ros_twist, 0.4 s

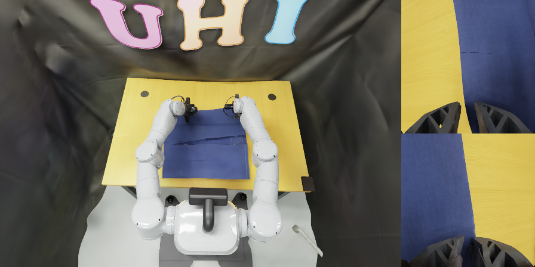R 716 -174 101, 54 7 -84, 84 3 54, 12. L 689 75 86, 45 -47 -76, -86 1 -51, 13. Camera -94 22 1266, 47 1 -88, 3 -100 1

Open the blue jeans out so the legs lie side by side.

right_twist: {linear: {x: -0.049, y: -0.040, z: 0.071}, angular: {x: 0.01, y: 0.04, z: 0.00}}
right_gripper: {position: 0.031}
left_twist: {linear: {x: -0.039, y: -0.034, z: 0.069}, angular: {x: 0.12, y: -0.09, z: -0.15}}
left_gripper: {position: 0.032}
